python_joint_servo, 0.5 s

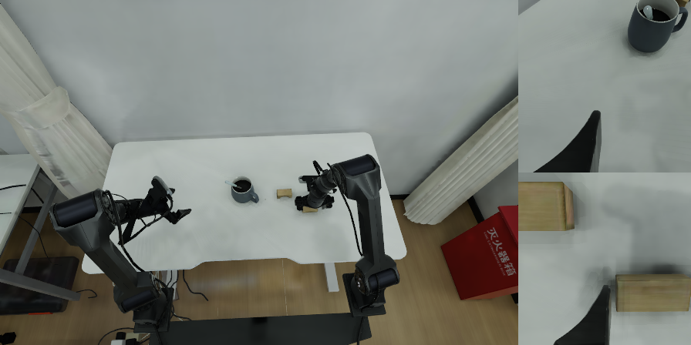R joints 13 132 -54 -17 10 30, 332 -227 25, 13 -1 -99, 1 -100 1, 84. L joints 23 106 -34 92 -47 -27, 318 258 166, 45 -60 -66, -80 -60 1, 99. Camera -144 -4 1079, 52 -2 -85, -6 -100 -1
right.servo_j([0.233, 2.308, -0.950, -0.293, 0.180, 0.531])
right.gripper.move(0.084)
left.servo_j([0.399, 1.856, -0.590, 1.603, -0.822, -0.475])
left.gripper.move(0.099)

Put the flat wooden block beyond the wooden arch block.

right.servo_j([0.242, 2.339, -0.965, -0.310, 0.167, 0.561])
right.gripper.move(0.085)
left.gripper.move(0.100)
